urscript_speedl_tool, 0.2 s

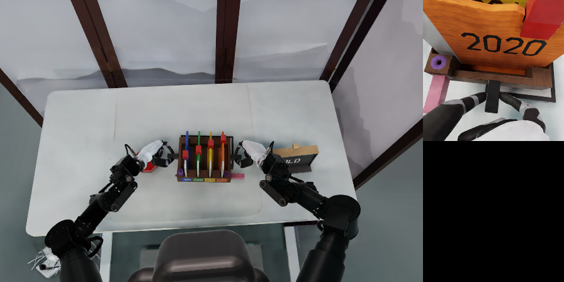R 109 1194 506, -63 78 -6, -10 0 100, 15, tips -29 133 182, -34 166 190, -34 130 137, -57 132 135, -75 133 133. L -120 1193 509, 84 54 -2, 2 0 100, 16, tips 47 131 180, 53 164 188, 48 129 136, 70 131 131, 89 132 128. Camera 1275, 2 90 43, 100 -2 0

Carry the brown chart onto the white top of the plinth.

speedl(in_tool([-0.008, 0.059, -0.010, 0.00, 0.00, 0.00]), a=5) # right
rq_move(255) # right
set_thumb([0.000, 0.000, 0.000]) # right
set_index([0.000, 0.000, 0.000]) # right
set_middle([0.000, 0.000, 0.000]) # right
set_ring([0.000, 0.000, 0.000]) # right
set_little([0.000, 0.000, 0.000]) # right
speedl(in_tool([-0.003, 0.062, 0.005, 0.00, 0.00, 0.00]), a=5) # left
rq_move(255) # left
set_thumb([0.000, 0.000, 0.000]) # left
set_index([0.000, 0.000, 0.000]) # left
set_middle([0.000, 0.000, 0.000]) # left
set_ring([0.000, 0.000, 0.000]) # left
set_little([0.000, 0.000, 0.000]) # left
